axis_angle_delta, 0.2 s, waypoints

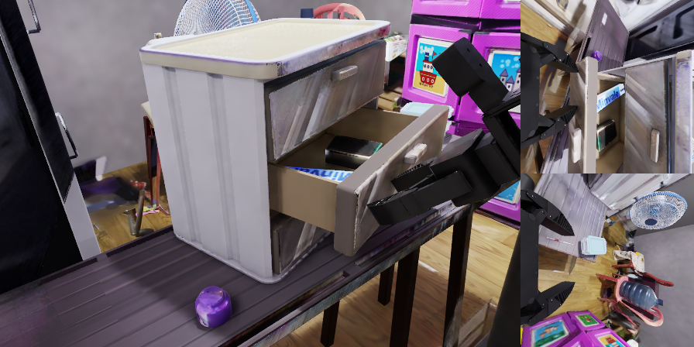R 263 -338 208, 78 22 -58, 27 -96 -1, 94. L 107 364 165, 75 20 -63, 26 -96 0, 74. Camera -167 742 444, 74 -49 -46, -58 -81 -7

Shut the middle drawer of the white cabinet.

left position: 5.0 0.9 0.4; rotation: 0.18 -0.65 -0.73 1.2; gripper: 7.5
